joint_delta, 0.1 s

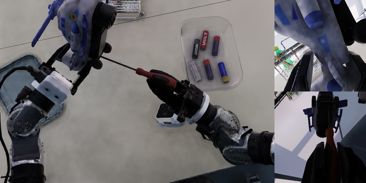R joints -38 -41 89 10 -95 70 -20, 296 -30 153, 60 68 42, -80 52 30, 18. L joints -30 29 -10 33 -16 -35 -42, 381 89 147, 63 -76 15, -64 -62 -46, 40. Camera 87 50 700, 33 -7 -94, -22 -98 0

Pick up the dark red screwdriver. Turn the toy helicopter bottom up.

R515481502490495512483482 L500501504506498501506460
